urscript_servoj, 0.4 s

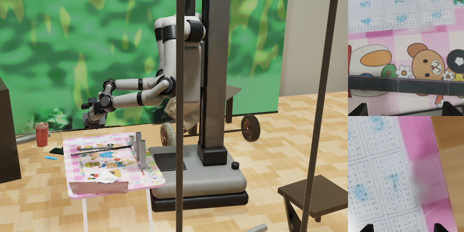R joints 14 -15 1 -99 -18 71 0, 498 -139 72, 33 -3 -94, -10 -99 -1, 32. L joints -9 30 -27 -91 -10 9 -61, 499 45 144, 5 -72 -70, -100 -7 0, 45. Torso joints 329. Base. Camera 378 1893 857, -14 -93 -34, -99 14 0
servoj([0.2402, -0.2698, 0.0136, -1.7337, -0.3116, 1.2327, -0.0034]) # right
rq_move(163) # right
servoj([-0.1608, 0.5233, -0.4780, -1.5865, -0.1803, 0.1567, -1.0678]) # left
rq_move(128) # left
set_torso([0.329])
set_base([0.000, 0.000, 0.0000])

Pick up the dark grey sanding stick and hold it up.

servoj([0.2402, -0.2702, 0.0136, -1.7337, -0.3136, 1.2327, -0.0034]) # right
rq_move(161) # right
rq_move(130) # left
set_base([-0.013, 0.016, 0.0171])
